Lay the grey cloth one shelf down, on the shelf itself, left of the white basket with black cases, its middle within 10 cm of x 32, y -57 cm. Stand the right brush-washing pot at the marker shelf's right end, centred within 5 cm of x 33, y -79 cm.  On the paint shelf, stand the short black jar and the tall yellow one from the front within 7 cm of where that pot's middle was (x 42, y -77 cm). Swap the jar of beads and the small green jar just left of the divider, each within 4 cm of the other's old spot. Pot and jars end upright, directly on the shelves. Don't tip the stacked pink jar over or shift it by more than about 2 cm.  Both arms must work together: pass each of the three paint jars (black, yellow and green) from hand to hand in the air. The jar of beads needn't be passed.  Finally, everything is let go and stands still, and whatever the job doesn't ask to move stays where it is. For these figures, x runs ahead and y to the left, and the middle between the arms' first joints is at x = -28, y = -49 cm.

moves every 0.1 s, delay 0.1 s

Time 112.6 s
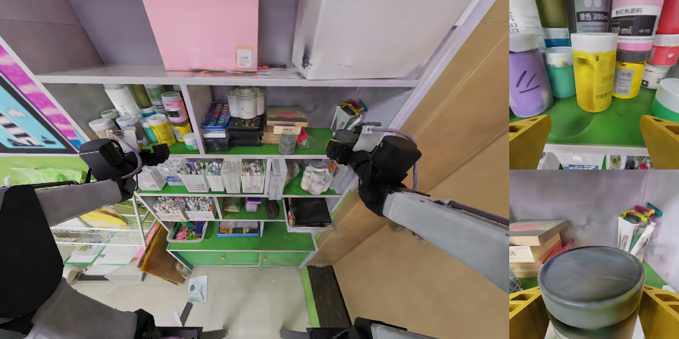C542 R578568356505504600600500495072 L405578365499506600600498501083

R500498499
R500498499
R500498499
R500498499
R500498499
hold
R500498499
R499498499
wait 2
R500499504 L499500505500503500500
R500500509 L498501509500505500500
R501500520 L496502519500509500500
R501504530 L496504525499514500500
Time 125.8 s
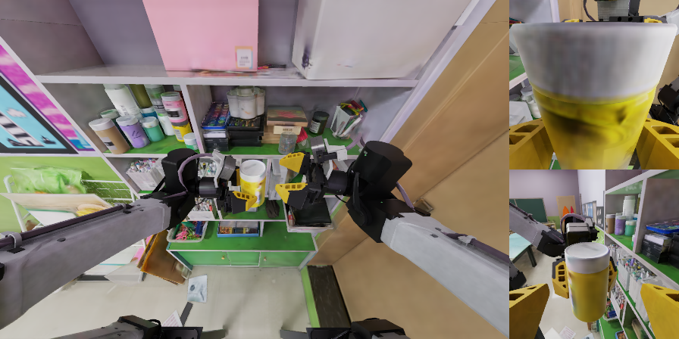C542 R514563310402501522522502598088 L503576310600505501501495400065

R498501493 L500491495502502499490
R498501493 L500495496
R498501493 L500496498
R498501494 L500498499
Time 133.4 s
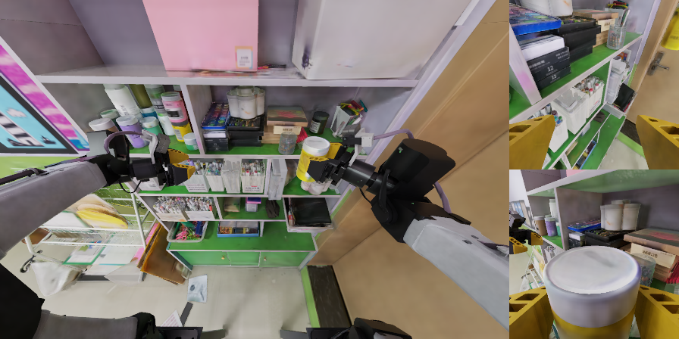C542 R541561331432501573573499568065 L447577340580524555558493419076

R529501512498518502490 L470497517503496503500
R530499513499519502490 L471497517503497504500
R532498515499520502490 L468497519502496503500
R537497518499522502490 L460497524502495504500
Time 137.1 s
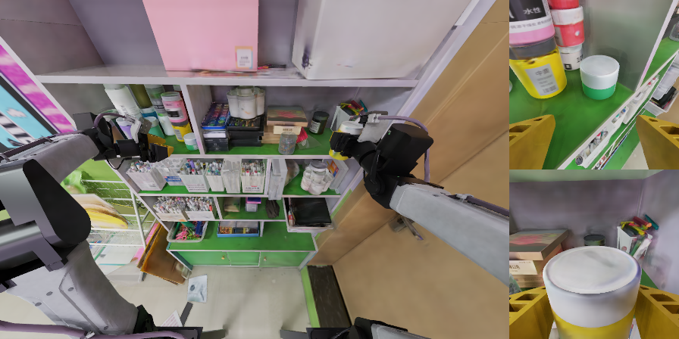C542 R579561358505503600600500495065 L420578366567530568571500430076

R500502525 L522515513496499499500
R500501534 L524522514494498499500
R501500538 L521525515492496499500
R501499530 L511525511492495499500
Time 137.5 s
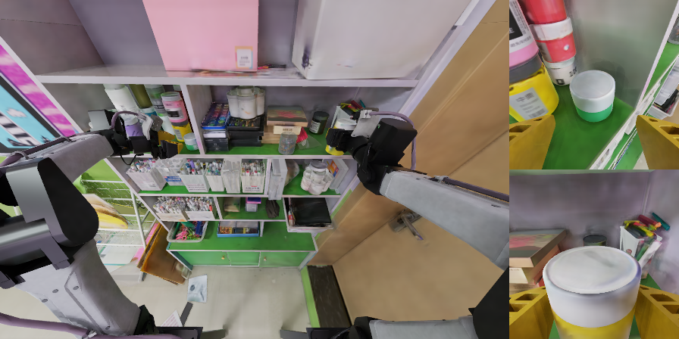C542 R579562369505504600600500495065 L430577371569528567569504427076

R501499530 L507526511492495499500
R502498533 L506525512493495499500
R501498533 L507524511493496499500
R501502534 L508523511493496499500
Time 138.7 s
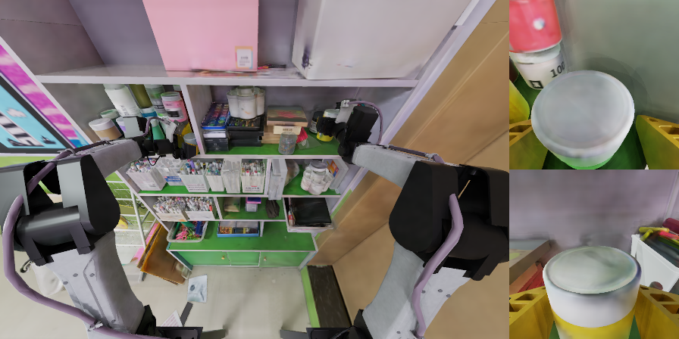C542 R581565396505504600600500495065 L438587380569531566570497428076

R500508508 L495502503499496501500
R500506506 L495502503499496502500
R500504506 L496502502499497501500
R500503506 L497502501
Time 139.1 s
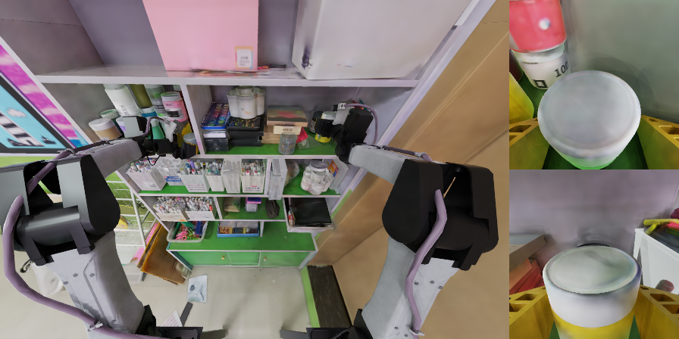C542 R581568398505505600600500495065 L437587380567532567571498430075

R499503505 L498501500
R499504503
R499504501
R499502501
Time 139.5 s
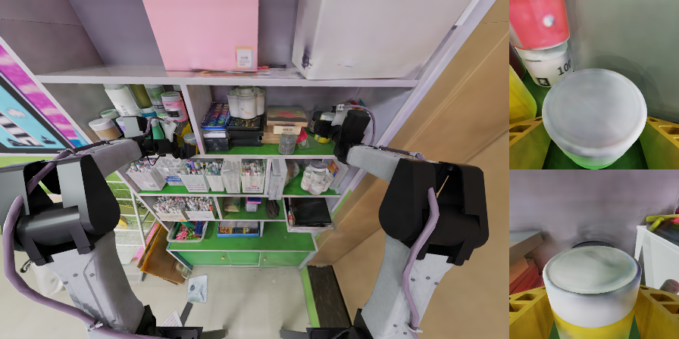C542 R581569399505504600600500495065 L437587380566532568572498431075

R500503500
R500504500
R500504500
R500504500
R500504500
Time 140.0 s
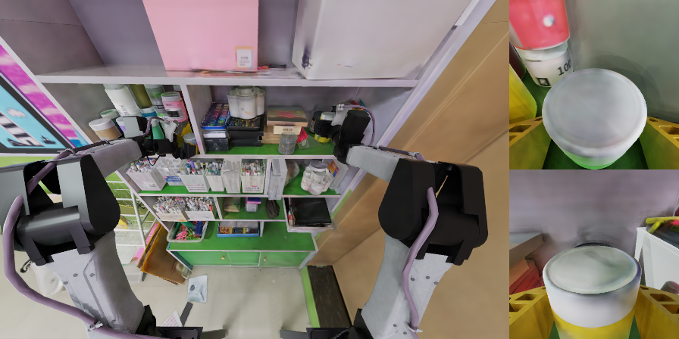C542 R581569400505503600600500495065 L437587380566532568572498431075

R500504500
R499504500
R499504500
R500504500
R499504499
R499504499
R500504499
R500504499
R500504499
R500504499
R499503500
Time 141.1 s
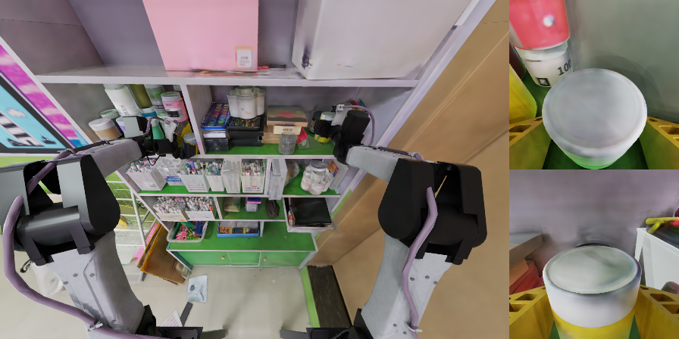C542 R581569400505504600600500495065 L437587380566532568572498431075

R500502500
hold
R500501500500500500517 L500501499500500500471
R500501500500500500517 L501501499500500500471
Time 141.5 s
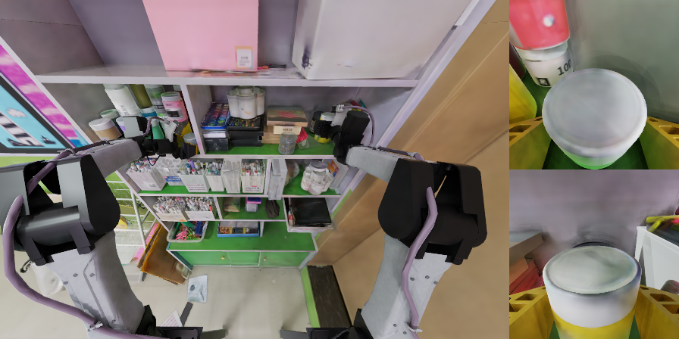C542 R581569400505503600600500495069 L437587380566532568572498431062

R500503500499500500512 L501501499500500500485
R499506500 L500501499500500500489
R500506500 L500501499500500500489
R500506500 L500501499500500500489
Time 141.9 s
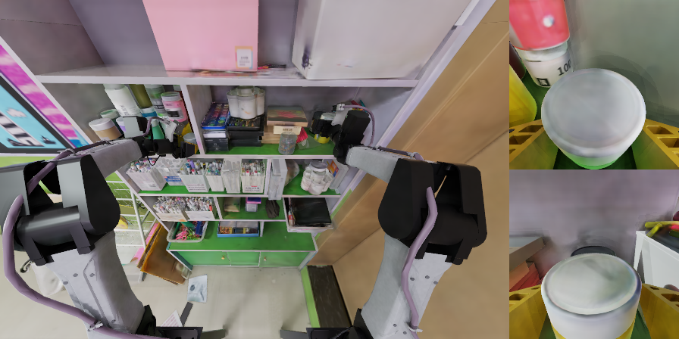C542 R581568400505502600600500495081 L437587381566532568572498431059

R500498498 L499494498
R499491496 L498488497
R499483484 L493477492
R499474473 L489466488
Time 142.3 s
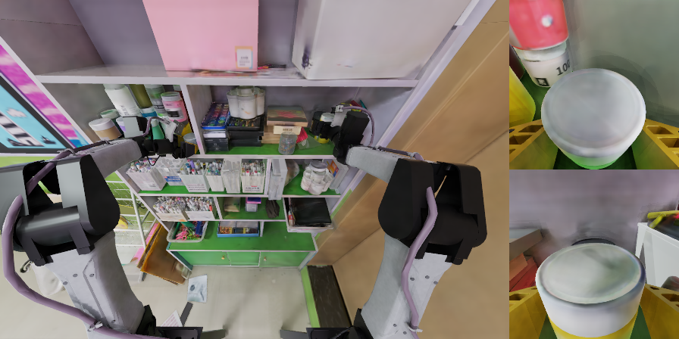C542 R581571399505506600600500495081 L437587379567533567572495430059

R498471460504499500500 L479465481503500501490
R498471454504498500500 L472464477506500503490
R499477457504497499500 L472463476509501504490
R498483457503492499508 L480462473511503504490
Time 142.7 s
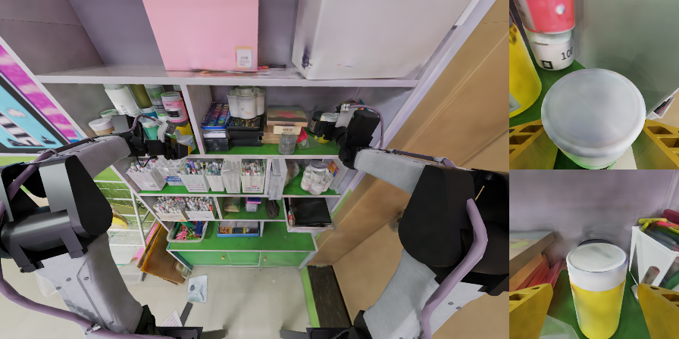C542 R578565386504505600600500496081 L429586373566537565573488433059

R498488456502488500508 L489462469512505504490
R499490458502486500500 L497464467511506503490
R496489461503484500500 L510468464511508503490
R491490463503481500500 L520474463511510503490
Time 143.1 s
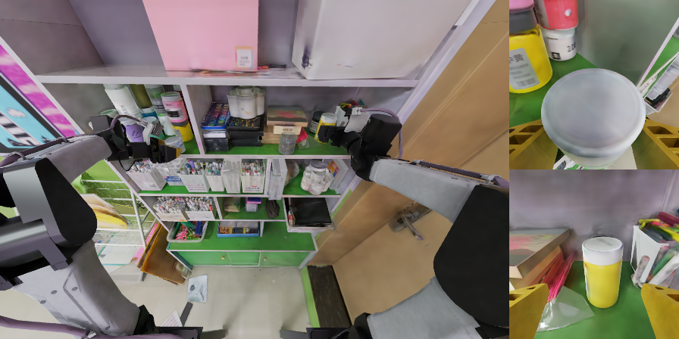C542 R578563374493505600600501507088 L426583364567536565572490432059

R489493465502480500500 L527479462510511502490
R487495466502480499500 L531480464510511502490
R483495466502480499500 L534481464509511501490
R481497466502480499500 L536481464509512501490
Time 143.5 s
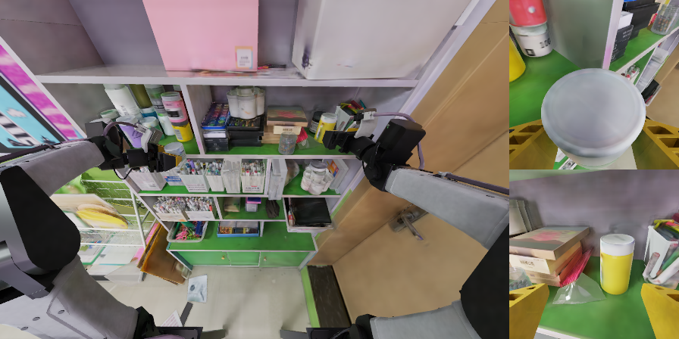C542 R574563364476504597597502524088 L433584352571536561568491427059

R486496474502485499500 L529480474508510501490
R484497474502485499500 L529481476509510501490
R480500472501484498500 L532483474508511500490
R476502468501483498500 L538485469508512500490
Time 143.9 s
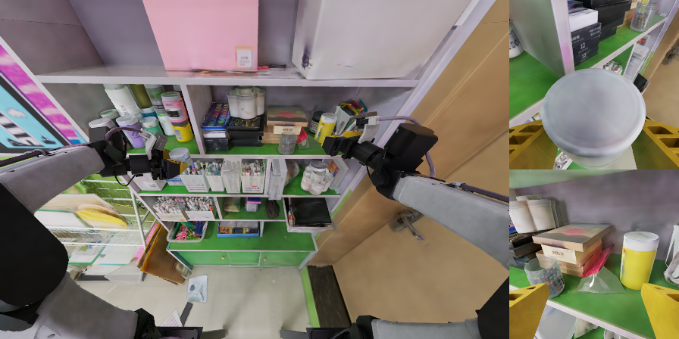C542 R568564357461504592592503539088 L441584344575536555562491422059

R482499475502487498500 L530482477509510500490
R481501475501486498500 L531482478508511500490
R478505474500485498500 L534484476507512499490
R473507469500483498500 L540486472507514499490
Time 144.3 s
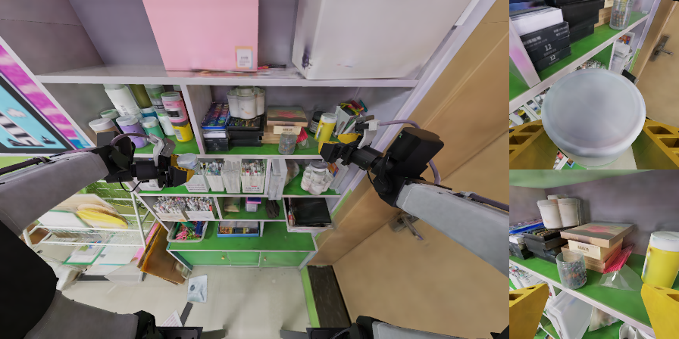C542 R561564350449504586586502551088 L451584337580536548554492416059

R479504475501486498500 L531484479508511499490
R477503475501486498500 L531483480508511499490
R473505473500484498500 L534484479507512498490
R468507469499482498500 L541486476506515498490
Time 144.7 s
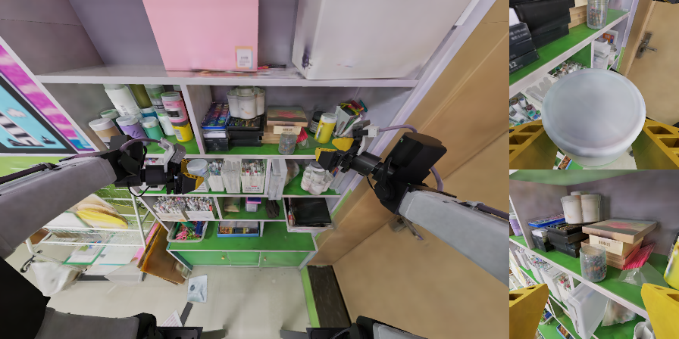C542 R555566343438505578579502562088 L461585330584536540545493411059

R475504475501486498500 L531485481506512498490
R474504474502485498500 L532485482507512497490
R473506472501484498500 L535485481506513497490
R468507468500482498500 L543485478506515497490
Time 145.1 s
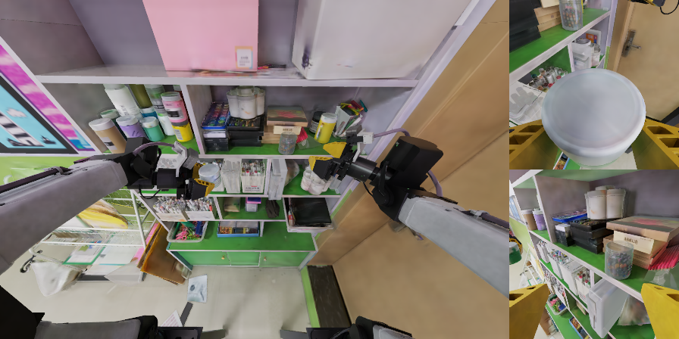C542 R547567336428507569569502572088 L472585324589535530534494406059

R476504475501486498500 L531484483506512497490
R476503474502485498500 L530484483505511497490
R474506472501484498500 L534485482505512497490
R469508468501482498500 L541486478504514496490
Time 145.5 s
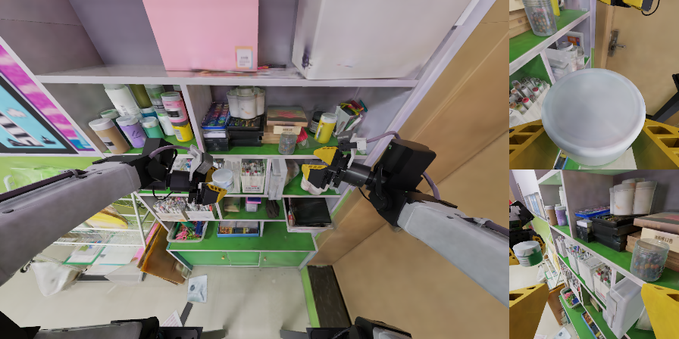C542 R538569329419509558558503581088 L483585319592535519522495403059

R477504475502486499500 L530486483504511497490
R476503474503485499500 L527486484503510497490
R472505471502483499500 L529486484503510497490
R468507467501482499500 L533486483503511497490
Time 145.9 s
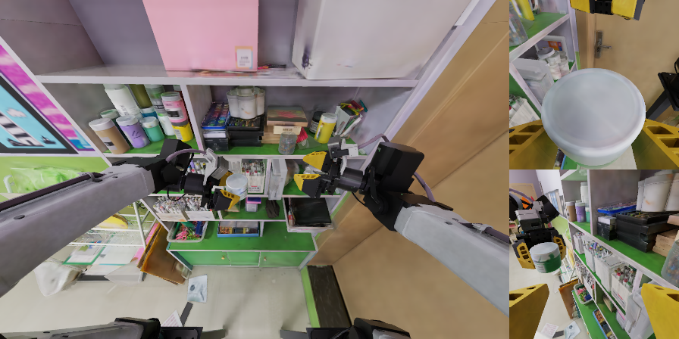C542 R530571322411510545546504589088 L493585314594534508510496401059

R470504469503483500500 L526487486502509497490
R475502473503486500500 L517489490502506497490
R480502478502488500500 L511489495502504497490
R484502481501490500500 L509490495502503498490
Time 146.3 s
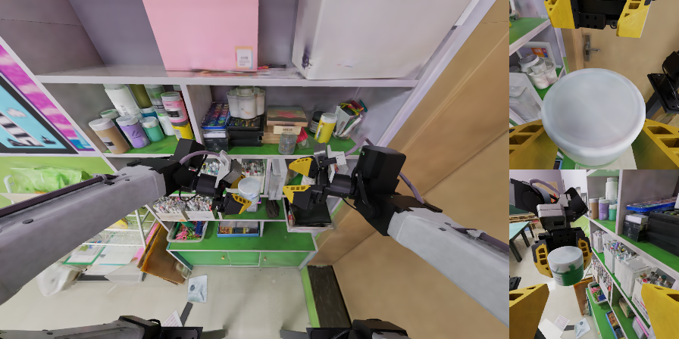C542 R521572315406511532532503595088 L500584310594533502503496400059

R487502484502491501500 L508490496502503498490
R490501486502493501500 L507490497503503498490
R492501488501494501500 L505490498503502498490
R492500489501494501500 L504490499503502498490
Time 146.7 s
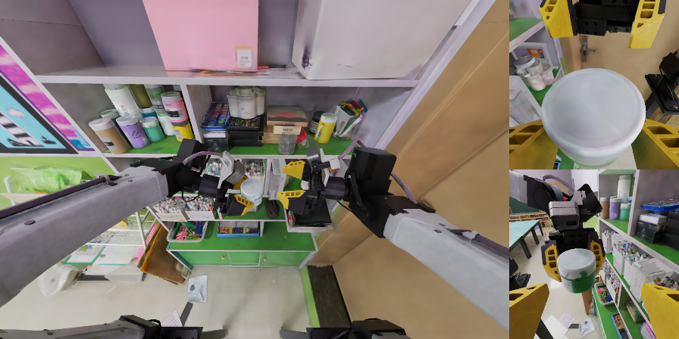C542 R517573312404510526526503596088 L501584309594533500501495400059

R492499489501494501500 L503490499503502498490
R492500488501494500500 L503490499503502498490
R493500489501494500500 L503490499503501498490
R495499491502495501500 L503491499502501498490
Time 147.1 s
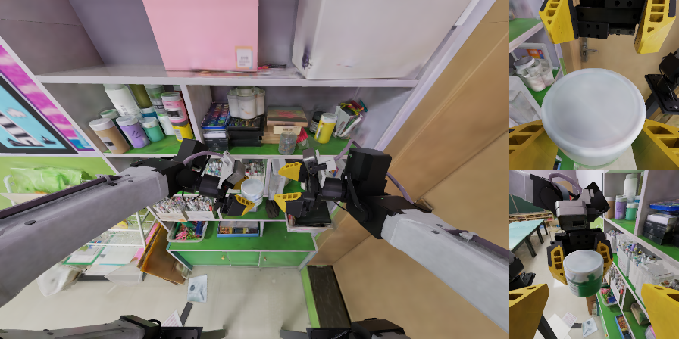C542 R514573310403511522522503597088 L502584309594533500501496400059

R497497493503496501500 L502491500502501498490
R499497494502497501500 L501492499
R499498494 L501492500
R499498494 L501492500
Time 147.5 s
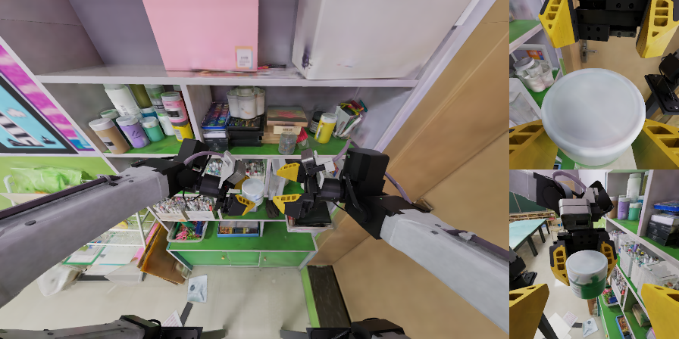C542 R514573310403511521522502598088 L502584309594533499501496400059

R499498494 L500493500
R499499495 L500493500
R499500497 L500495500
R500501498
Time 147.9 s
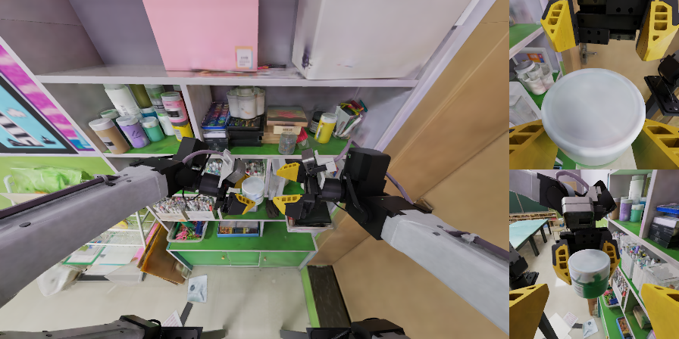C542 R514572308402510520520502598088 L502582309595532499500498400059

hold
hold
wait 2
R495500501500499500500
R489500501500498500500
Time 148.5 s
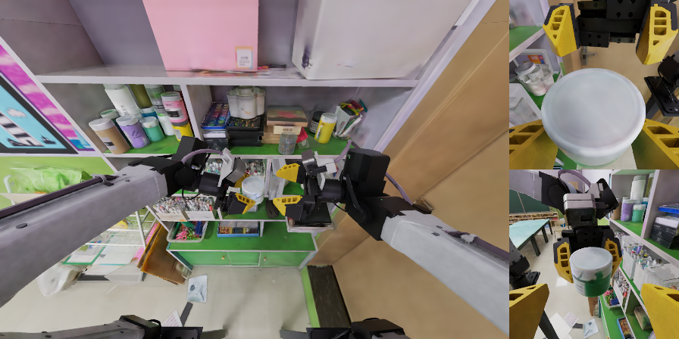C542 R513572308402510519519501598088 L502582309595531499500498400059

R483501502499496500500
R480503505498496500500
R480504509496498499500
R481503511496499499500
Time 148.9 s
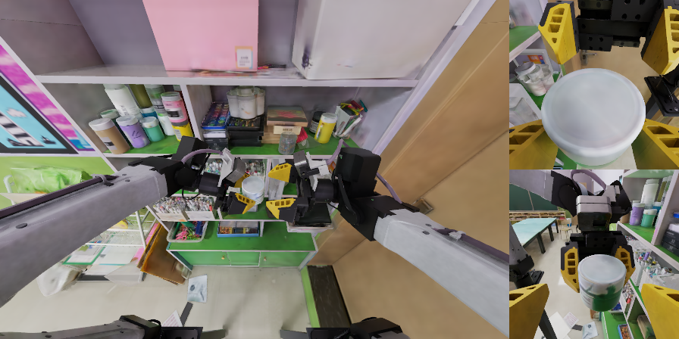C542 R507573306401509511511499599088 L502582309595531499500498400059

R487499513497501499500
R489497514
R490495514
R489495514499502500500
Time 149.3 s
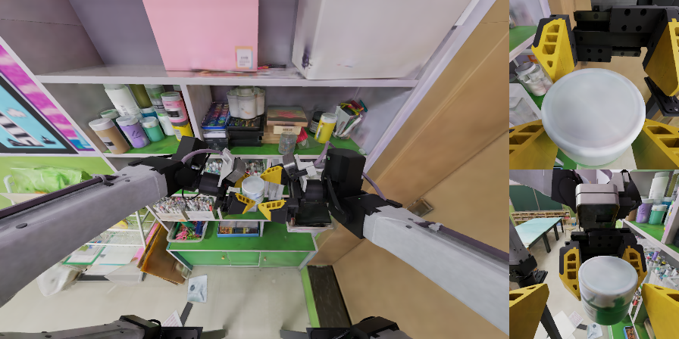C542 R503574305401509508508500600089 L502582309595531499500498400059

R491496514498503500500
R492496514498503500500
R491496513498503499500
R490496513498502499500
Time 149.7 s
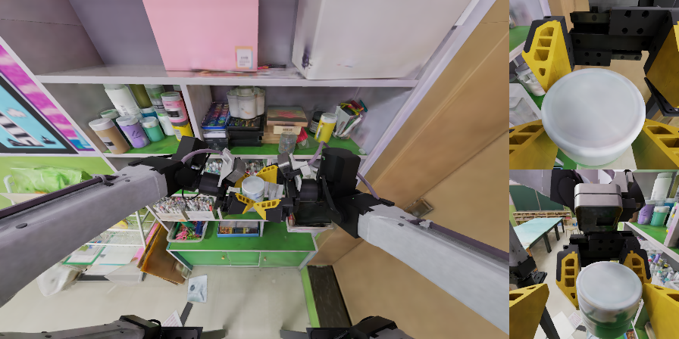C542 R500574306401509507507500600089 L502582309595531499500498400059

R492496514
R495496513498503500500
R497496513498503500500
R497496513498503500500
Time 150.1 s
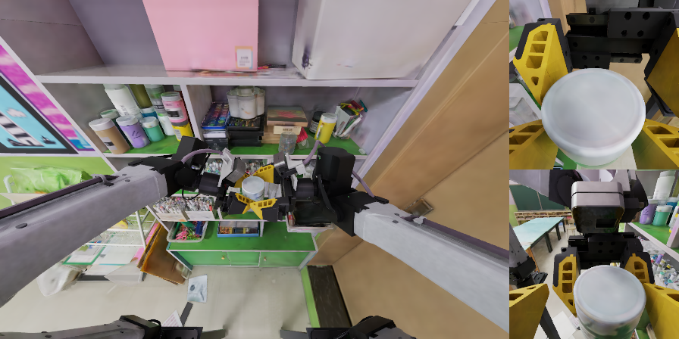C542 R499574306401509506506500600089 L502582309595531499500498400059

R498497512498503500500
R498496512499503500500
R498496509
R499497506
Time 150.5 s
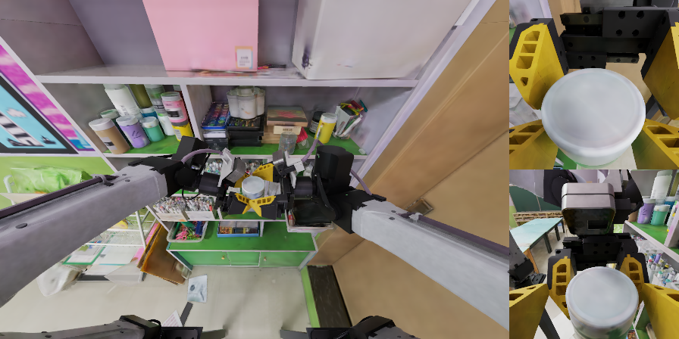C542 R498573308401510508508501600089 L502582309595531499500498400059

R499499503
hold
hold
hold
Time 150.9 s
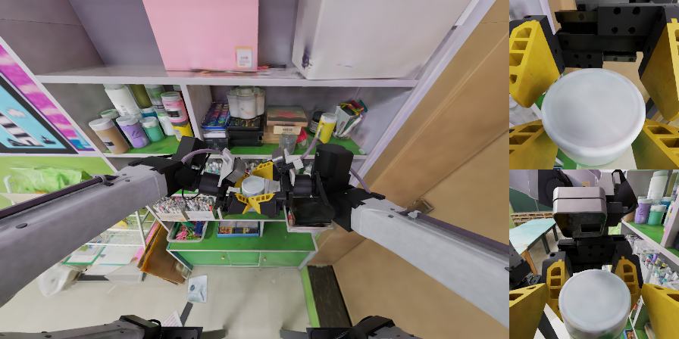C542 R498573309401510509509502600089 L502582309595531499500498400059

hold
R500500500500500500460
R500500500500500500460
R500500500500500500481
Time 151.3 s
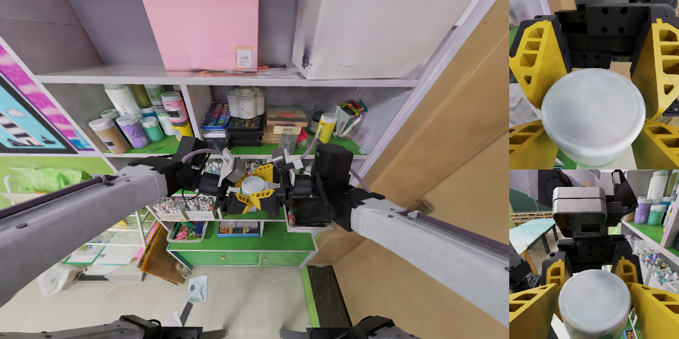C542 R498573309401510509509501600060 L502582309595531499500498400059

R500500500500500500490
R500500500500500500490
R500500500500500500490
L500501501500500500524
L500501501500500500524
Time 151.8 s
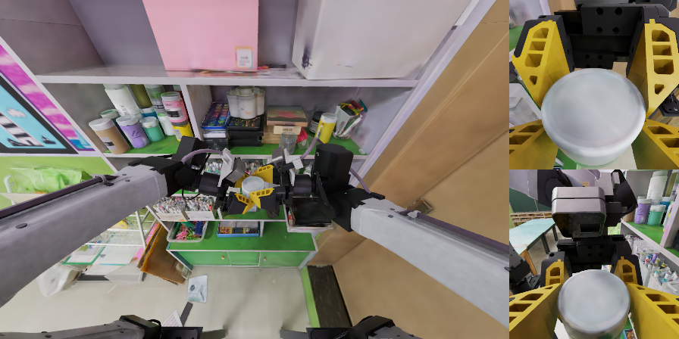C542 R498573309401510509509502600060 L502582309595531499500498400064

L500501500500500500516
R501498499 L500503500
R501498498 L500503500
R501498499 L500503500
R506498499 L495503500
R512497499 L489504500499498500500
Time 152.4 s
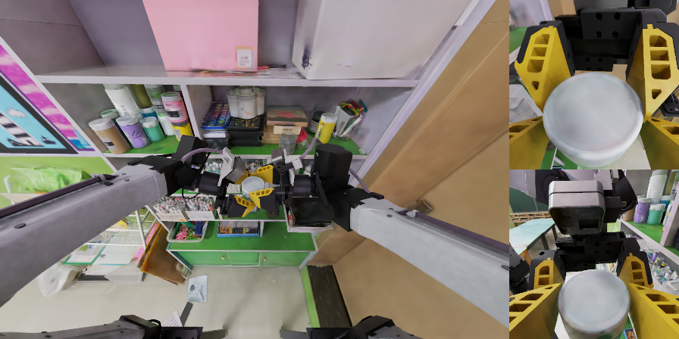C542 R498574310401510509510502600060 L502581309595531499500498400079

R524495500501502500490 L480504500500496500500
R535491502503504501490 L471504501501494500500
R539486505506511501490 L479503504501492499500
R538485505507515501490 L490501507503490498500
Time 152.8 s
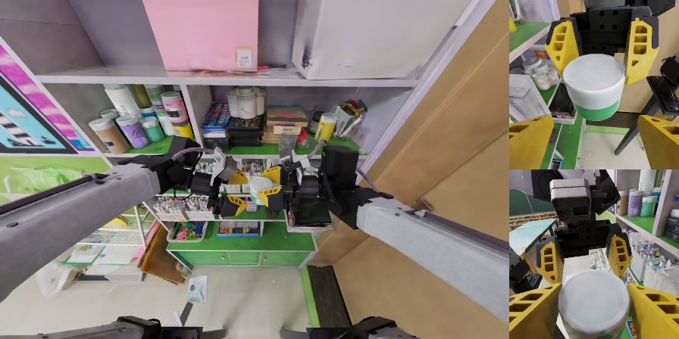C542 R507574313402511517517506598060 L495582312595531506507499400079

R532491504505518500490 L510499512500487497500
R528501507500520500490 L521501516493482497500
R522507509497518500490 L523506515487482498500
R524507512496520500490 L524511520483479498500
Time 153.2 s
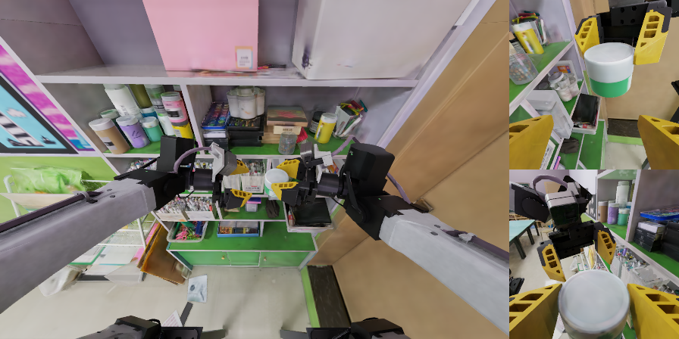C542 R515570314406509533533499594060 L501577317596523518516510402079

R526507513497522500490 L523510528486475498500
R523505511498520500490 L519511527488477498500
R525504512498522501490 L516516533488474498508
R529505515498524501490 L516517541490471498508
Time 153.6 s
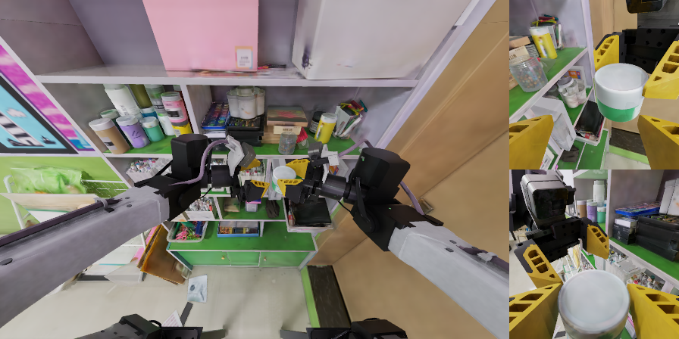C542 R521570318415510551551500586060 L511573324592518535535505406083

R525506512498520500490 L510518534491476500505
R527506513498522500490 L506514538493474499500
R528505513499524500490 L506504543497472498500
R533506515499528501490 L510497549499470497500
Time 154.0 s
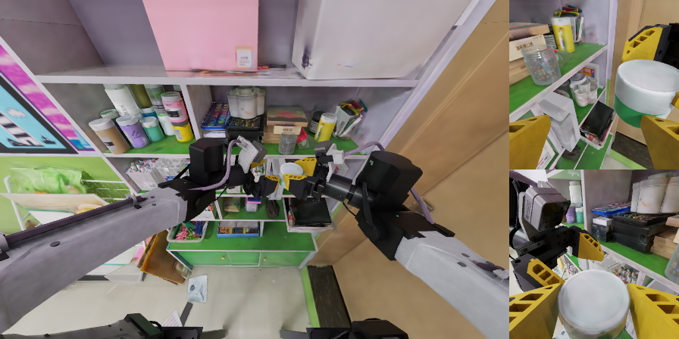C542 R527569322426510566567500575060 L516576330585519548549500413084

R535506515498529501490 L508494554500467497500
R534506515498528501490 L506496557501468497500
R534506514498528501490 L505499557501470498500
R527507510498522501490 L500502544500476499500
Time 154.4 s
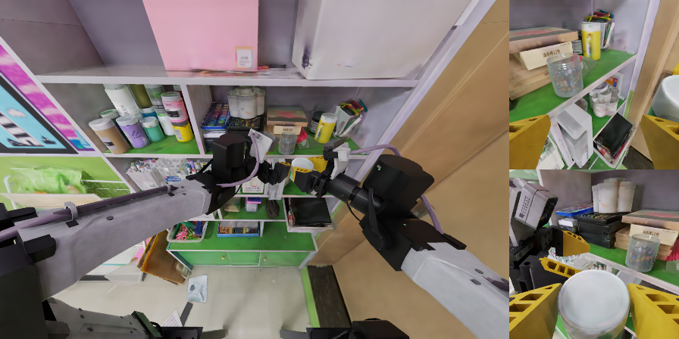C542 R536569328446510583584500554060 L522574345572516568569499427084

R527507509498522501490 L497504535500481500500
R529506511499524500490 L497502529501485500500
R532506512499527500490 L498501522501489500500
R535505513499529500490 L498503514500492500500
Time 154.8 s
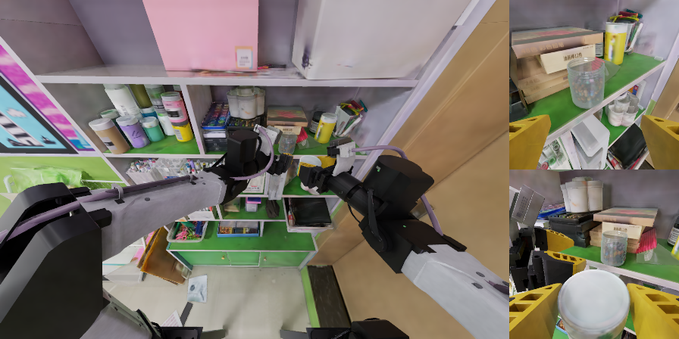C542 R543569331464511593593500536060 L522575353563516576577500436084

R537504514500530500490 L498503508500494500500
R538503515500531500490 L498502507500495500500
R539504516499532501490 L499502506500495500500
R540501517500532501490 L499502506500495500500
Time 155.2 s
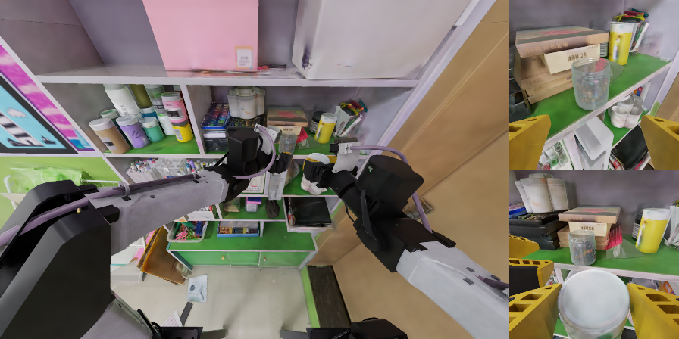C542 R552572336490513599600499510060 L522575354561516577578499438084

R541493518502532501490 L498503505500496500500
R541488518503532500490 L498502504
R541488519504532500490 L499501502
R541489519503531500490
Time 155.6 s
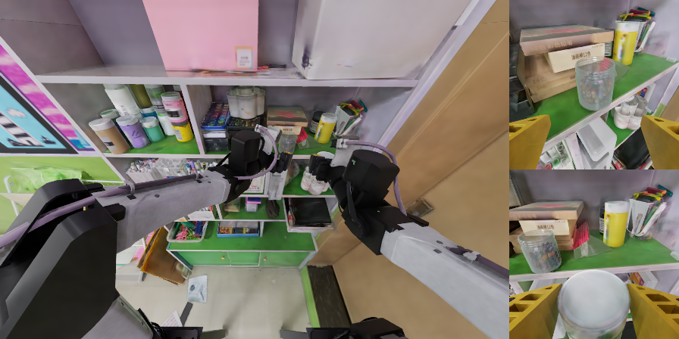C542 R562572343519514597598498481060 L521576355559517579580500441084

R542492520503531500490
R541491519503530500490
R532492512503523500490
R530492509503520500490
